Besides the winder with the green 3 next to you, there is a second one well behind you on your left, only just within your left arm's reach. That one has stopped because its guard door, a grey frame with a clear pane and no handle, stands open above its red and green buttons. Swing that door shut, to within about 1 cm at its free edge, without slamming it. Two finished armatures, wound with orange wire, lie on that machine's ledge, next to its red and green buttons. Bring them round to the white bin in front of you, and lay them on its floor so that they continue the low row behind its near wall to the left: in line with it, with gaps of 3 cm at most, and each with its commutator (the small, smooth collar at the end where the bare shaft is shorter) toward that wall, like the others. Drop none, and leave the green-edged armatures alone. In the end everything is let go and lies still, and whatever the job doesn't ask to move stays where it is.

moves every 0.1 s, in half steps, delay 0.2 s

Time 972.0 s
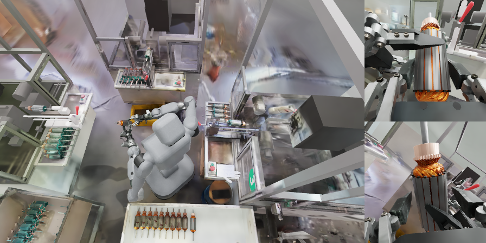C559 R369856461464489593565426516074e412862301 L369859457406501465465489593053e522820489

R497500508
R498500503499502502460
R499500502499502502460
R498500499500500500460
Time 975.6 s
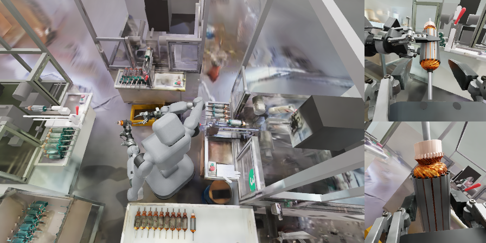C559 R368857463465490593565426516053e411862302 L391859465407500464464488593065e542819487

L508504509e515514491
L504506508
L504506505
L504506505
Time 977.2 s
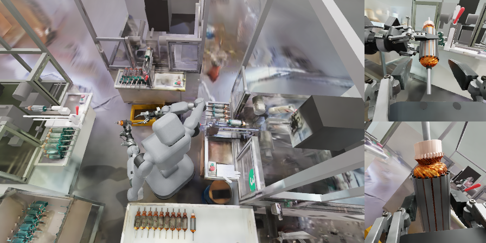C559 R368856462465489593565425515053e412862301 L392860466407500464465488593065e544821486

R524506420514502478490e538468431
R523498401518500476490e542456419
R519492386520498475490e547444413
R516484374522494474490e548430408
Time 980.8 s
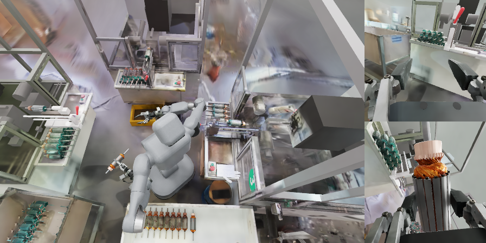C559 R373831359421481558521402496053e435780253 L392860466407500464465488593065e544821486

R576580430447500477490e552374535
R588578419443502476490e547362551
R595572409437504474490e539356568
R599564397434504474490e528354585
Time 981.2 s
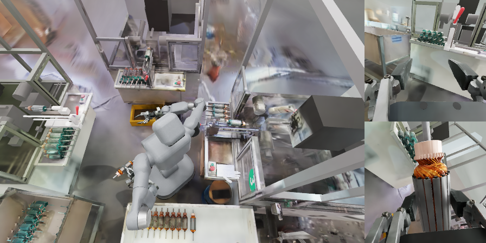C559 R388845349423510562510404528053e445759259 L392860466407500464465488593065e544821486

R603550390432504473490e519358600
R603536385432506473490e508366615
R600522380434506474490e498378624
R596506382435508476490e491396627
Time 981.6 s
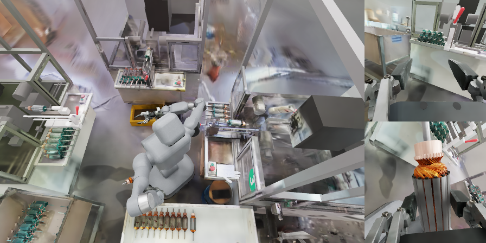C559 R409857332432549555500425566053e450732275 L392860466407500464465488593065e544821486

R589496384440508476490e485412627
R578486389444506477490e482428622
R567480400451506482490e480446611
R553476412457504484490e482460595
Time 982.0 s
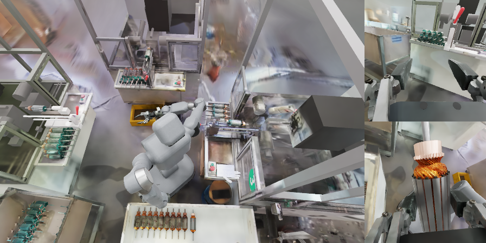C559 R429858314447577536498457590053e449712298 L392860466407500464465488593065e544821486

R538478428466502489490e484472573
R521484446476498495490e490484545
R507490465488496499490e497494520
R502496471492496501490
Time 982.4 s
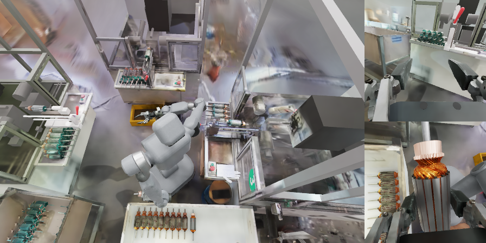C559 R438854302457588521501478597053e446705314 L392860466407500464465488593065e544821486

R502498474492496501490
R502498471492494501490
R501496473492494501490
R501496473492494501490
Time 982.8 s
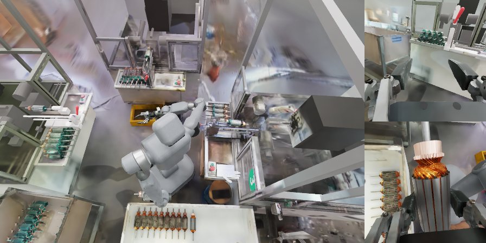C559 R439854302458589520502479598053e446705316 L392860466407500464465488593065e544821486

R502498481494496501490
R501500488
R500500493
R499500494
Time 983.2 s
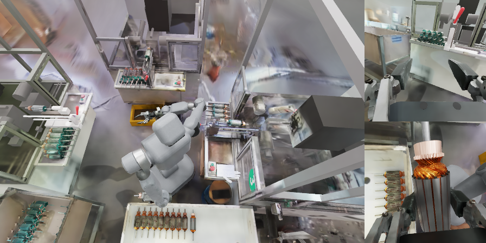C559 R439854299457589516499482598053e446704317 L392860466407500464465488593065e544821486

hold
hold
hold
R505502496498500499490e498500499
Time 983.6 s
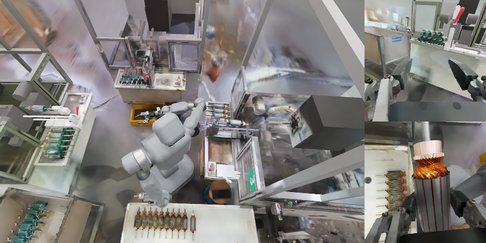C559 R439853298457589516499482598053e446704316 L392860466407500464465488593065e544821486

R522508484496500495490e500502493
R548516467493500490490e506506482
R576526450489500484490e512510471
R602532437486498479490e519514462
R623534428483500477490e523520454
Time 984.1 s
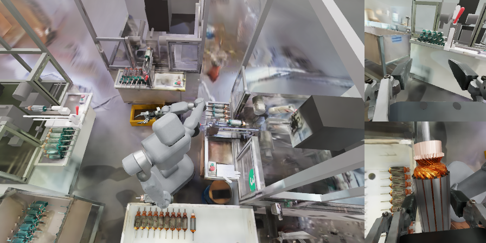C559 R445856294461591512499487599053e447705314 L392860466407500464465488593065e544821486

R645534423481502473490e525524448
R664534422480504470490e530530442
R679532421480510467490e530536438
R691526422480514464490e530542435
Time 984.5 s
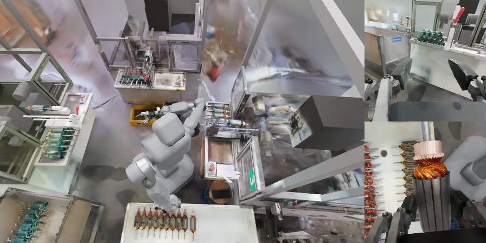C559 R470863279477597500500500600053e452710305 L392860466407500464465488593065e544821486

R696520426481518463490e531548433
R692512431482524464490e531552433
R683506436486530466490e528558434
R670500439489536469490e527562435
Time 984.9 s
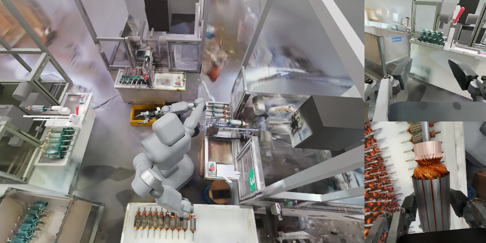C559 R507868264499599487514513598053e459718293 L392860466407500464465488593065e544821486

R655498445494540472490e525566438
R632496450497544475490e521568440
R609498457501548478490e517570445
R585500465507550485490e513570450
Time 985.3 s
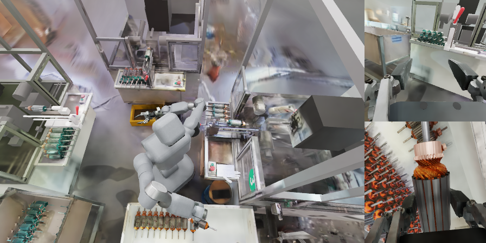C559 R536869253511597479543515589053e465731280 L392860466407500464465488593065e544821486

R566502473510548490490e513570454
R550504481512546494490e508566460
R534506488515544497490e506562466
R524506495517540498490e502558471
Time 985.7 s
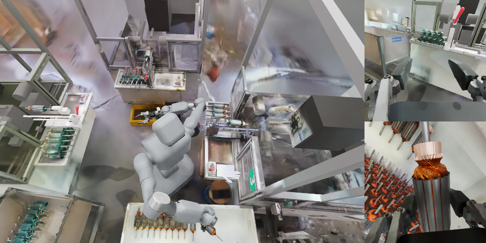C559 R549872248509598481571507570053e468744271 L392860466407500464465488593065e544821486

R514504498517536501490e500552474
R510502500516530502490e500544480
R509500502514524501490e498534486
R507496500510518500490e496524489
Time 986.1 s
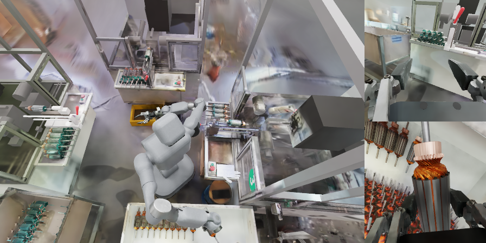C559 R551875249502600492587503550053e470756265 L392860466407500464465488593065e544821486

R507492498506512499490e495512494
R508490496502508497490e495504496
R509488495
R508488493
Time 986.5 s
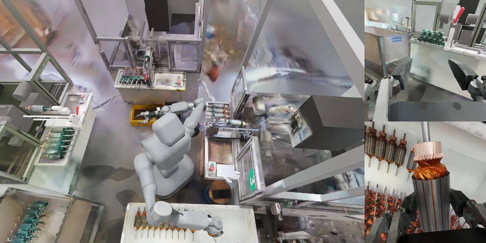C559 R551877250499600498591501541053e470761263 L392860466407500464465488593065e544821486

R508488493
R508488493
R506490495
R504492495
R502494497
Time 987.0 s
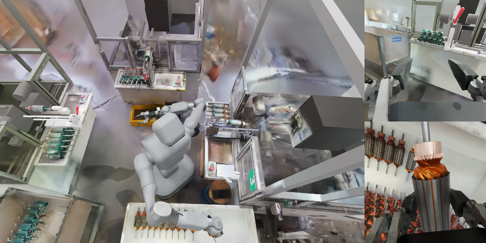C559 R551876250500600499592500540053e470761263 L392860466407500464465488593065e544821486

hold
hold
hold
R500512500
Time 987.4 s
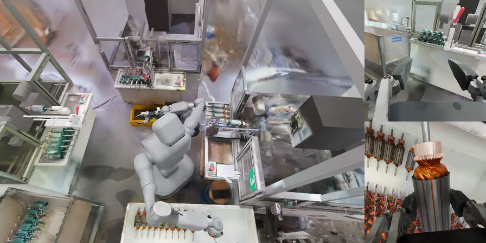C559 R552875250501600498592500540053e469761263 L392860466407500464465488593065e544821486

R497524500
R493534502
R492530504
R492530504
R492532504
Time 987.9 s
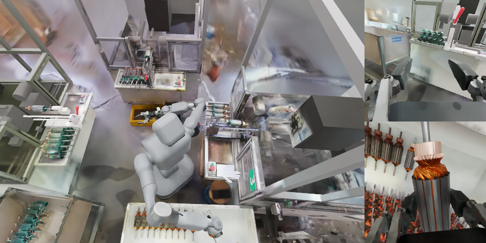C559 R552878249501600498592500539053e470762263 L392860466407500464465488593065e544821486

R490536503500498503490e500532490
R491538505e500534490
R494536508
R497534508504500501490
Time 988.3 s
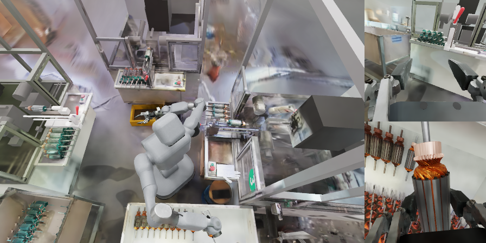C559 R551884249500600497592501540053e470766262 L392860466407500464465488593065e544821486

R495534504
R495536504
R492538507
R491536505
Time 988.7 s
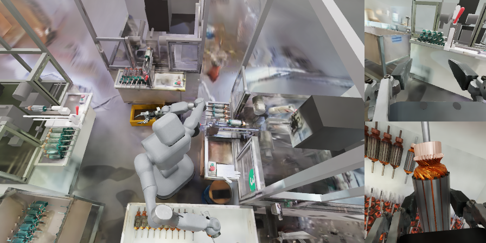C559 R550889249501600499592500540053e470770261 L392860466407500464465488593065e544821486

R492536504500502503490
R494536505
R494538505e499530494
R492538507502502501490e498532493
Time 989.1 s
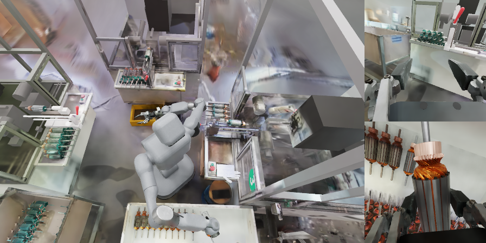C559 R549895249500600499592500539053e471773260 L392860466407500464465488593065e544821486

R492536507
R494534505502504501490
R495534504
R494536505500502500490
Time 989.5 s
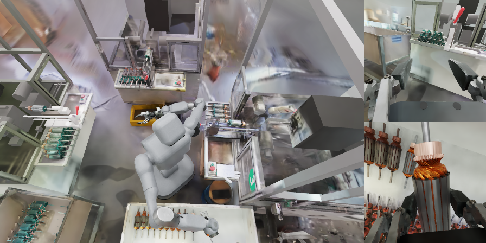C559 R548902249500600499593500536053e471778260 L392860466407500464465488593065e544821486

R494538508500502500490
R491536508502502501490
R491538505500502503490
R492536504500504503490
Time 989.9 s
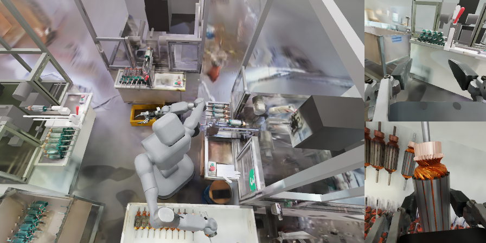C559 R548907249500600499594500534053e472781259 L392860466407500464465488593065e544821486

R492538507
R494538508502502501490e498530499
R492536507e497530498
R494534508502504501490
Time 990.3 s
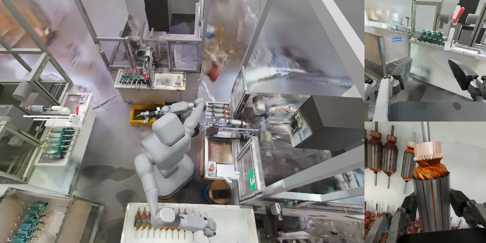C559 R547913249500600499595501532053e473785260 L392860466407500464465488593065e544821486

R495534506500506500490
R495536509500506500490
R494538511503504500490
R493536510502504501490
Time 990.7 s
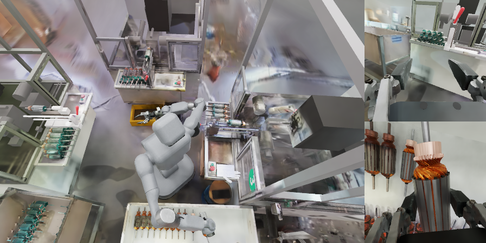C559 R546918249500600499596501528053e473790260 L392860466407500464465488593065e544821486

R491536508502508501490
R494536511502510501490
R495538514502510501490
R496536512500508500490
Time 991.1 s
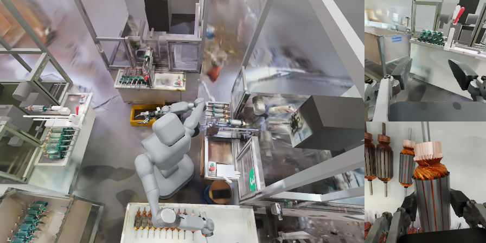C559 R546924249500600499597500523053e473793260 L392860466407500464465488593065e544821486

R496534512502508501490
R495534514502510501490e498534503
R496536512502510501490e498536503
R496536515503510500490
